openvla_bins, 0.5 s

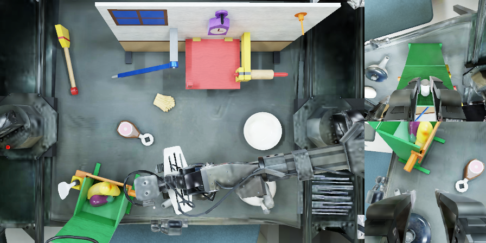R -59 152 700, -54 19 82, -18 -98 11, 29. L -247 313 631, 8 -35 93, -96 -28 -2, 16. Camera 868, 2 -2 -100

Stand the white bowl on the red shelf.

178 113 142 127 161 166 111 128 128 128 128 128 128 54
